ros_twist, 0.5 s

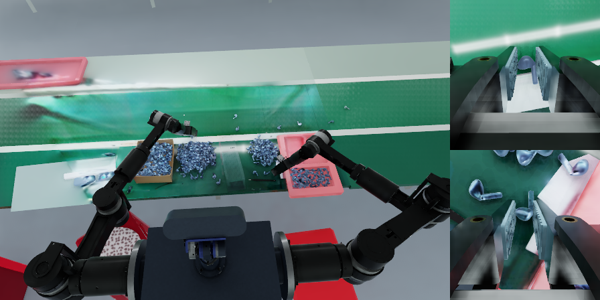R 482 -302 19, 29 15 -94, 46 -89 0, 17. L 737 112 18, 52 -9 -85, -18 -98 -1, 18. Camera -136 -35 1152, 56 -2 -83, -6 -100 -1

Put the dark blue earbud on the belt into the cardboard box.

right_twist: {linear: {x: 0.009, y: 0.016, z: 0.082}, angular: {x: 0.01, y: -0.03, z: -0.01}}
right_gripper: {position: 0.012}
left_twist: {linear: {x: -0.006, y: 0.000, z: 0.045}, angular: {x: 0.00, y: 0.00, z: 0.00}}
left_gripper: {position: 0.014}
